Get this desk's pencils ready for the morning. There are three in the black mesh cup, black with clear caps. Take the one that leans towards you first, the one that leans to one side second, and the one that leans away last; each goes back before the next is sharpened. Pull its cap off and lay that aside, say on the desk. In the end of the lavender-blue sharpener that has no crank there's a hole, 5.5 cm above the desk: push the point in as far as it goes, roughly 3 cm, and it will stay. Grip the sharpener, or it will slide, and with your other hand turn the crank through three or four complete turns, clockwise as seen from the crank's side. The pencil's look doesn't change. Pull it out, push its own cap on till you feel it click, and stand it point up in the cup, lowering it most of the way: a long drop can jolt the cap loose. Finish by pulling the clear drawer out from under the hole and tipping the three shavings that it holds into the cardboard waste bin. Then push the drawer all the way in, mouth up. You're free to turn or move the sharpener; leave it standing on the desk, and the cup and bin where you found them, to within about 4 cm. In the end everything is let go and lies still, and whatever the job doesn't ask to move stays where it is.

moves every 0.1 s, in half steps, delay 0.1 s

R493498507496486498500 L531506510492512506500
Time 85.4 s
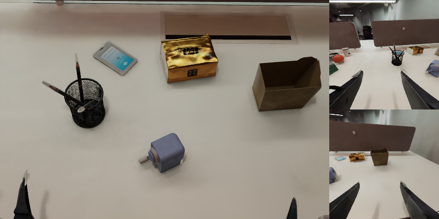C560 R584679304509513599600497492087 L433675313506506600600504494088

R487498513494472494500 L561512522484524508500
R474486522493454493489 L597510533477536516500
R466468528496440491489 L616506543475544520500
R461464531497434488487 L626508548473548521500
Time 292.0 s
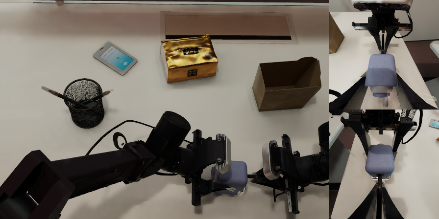C560 R559705325422563504506501600006 L546704325588548494495498400056

R482502498
R488502496
R495502496
R495502496
R494502494
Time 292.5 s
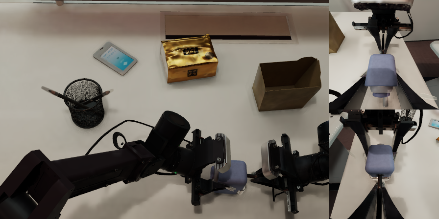C560 R559705325422563504506501600006 L546704325588548495495498400056

R494502494
R492500496
R492502496
R492502496
R492502496
R492502496
R492502496
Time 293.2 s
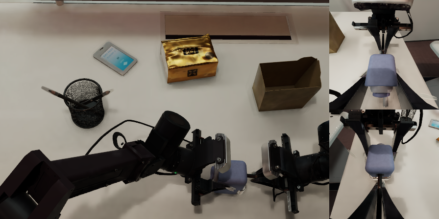C560 R559705325422563504506501600006 L546704325588548495495498400056

R492500496
R494500494
R494500494
R494500494
R494500494
R496500498498500501540
R500500500500500500540
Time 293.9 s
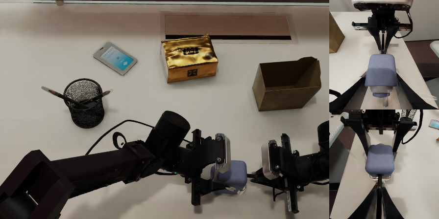C560 R559705325422562503505501600011 L546704325588548495495499400056

R507504503501500497535
R515508504503502493515 L495500503
R515508504502502492500 L497500502
R515508504502502492500 L497500502
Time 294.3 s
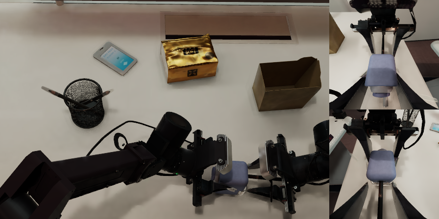C560 R557705324420560502504502600049 L546704325588548495495499400057

R516506506502502492500 L497502502
R518506505502502492500 L497500502
R518506505502502492500 L497500502
R516506506502502492500 L497500502
R516506506502502492500 L497500502
R516506506502502492500 L497500502
R516506506502502492500 L497500502
R516506506502502492500
R515508504502502492500 L497500502
R511506502
R507502503
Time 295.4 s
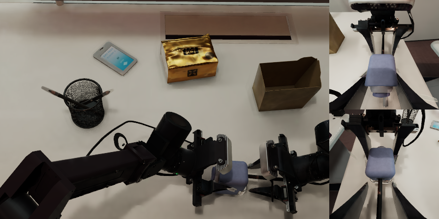C560 R558705325421562502504501600050 L546704325588548495495499400057

R506500501
R504500499
R504502499
hold
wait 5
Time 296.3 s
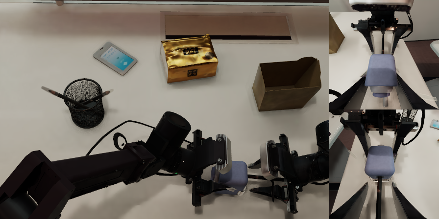C560 R558705325422562503504501600050 L546704325588548495495499400056

hold
hold
R500500500500500500538 L500500500500500500521
R500500500500500500538 L500500500500500500521
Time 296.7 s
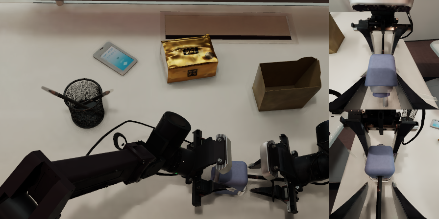C560 R559706325422563503505501600056 L546705325587549495495499400059

R500498500500500500525 L504494502501502497515
R500498500500500500506 L514480503506502491500
L513480501506504491500
L513482501504504492500
